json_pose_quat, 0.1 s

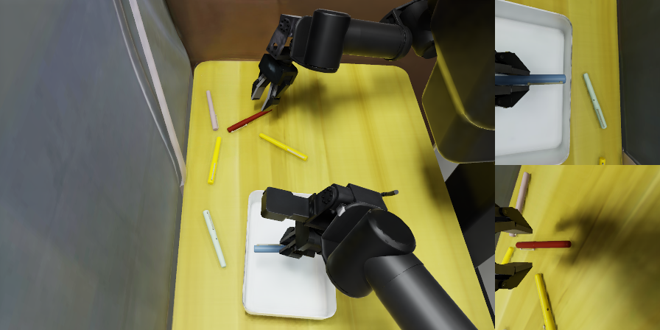R 330 -236 67, 39 24 -89, -53 85 0, 39. L 297 169 88, 41 -4 -91, -9 -100 0, 14. Camera 384 476 854, -1 -55 -84, -100 3 0
{"right": {"position": [0.330, -0.236, 0.067], "rotation": [0.228, -0.267, 0.934, 0.064], "gripper": 0.039}, "left": {"position": [0.297, 0.169, 0.088], "rotation": [0.010, 0.977, -0.043, 0.210], "gripper": 0.014}}

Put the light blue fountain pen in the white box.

{"right": {"position": [0.338, -0.238, 0.042], "rotation": [0.226, -0.265, 0.935, 0.065], "gripper": 0.040}, "left": {"position": [0.298, 0.204, 0.081], "rotation": [0.009, 0.976, -0.042, 0.212], "gripper": 0.000}}
